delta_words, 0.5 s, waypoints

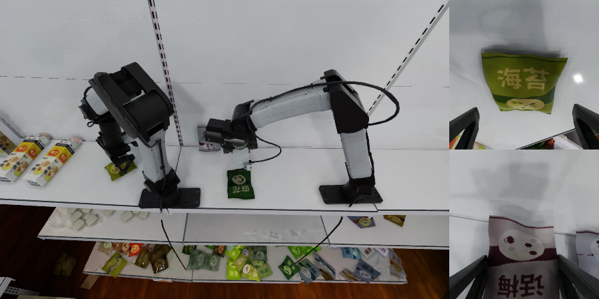R 67 553 529, 9 78 61, -98 17 -8, 75. L -376 568 453, -19 98 -7, 70 8 -71, 98. Camera 617, 1 74 67, 100 -2 0

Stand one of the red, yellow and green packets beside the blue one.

R right 5 down 8 away 14 cw 1 tipright 2 close 3 L right 1 down 1 tipaway 0 open 1
